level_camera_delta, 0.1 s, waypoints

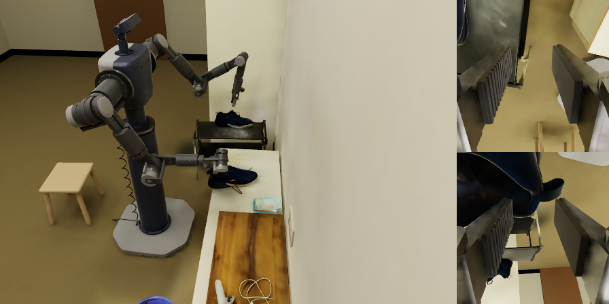R -92 1213 1520, -19 78 60, -98 -11 -16, 34. L 33 1081 2056, -18 98 6, 14 8 -99, 32. Camera 1331, 0 59 81, 100 0 0

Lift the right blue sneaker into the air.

R495518508499500501502 L500500500499501500502
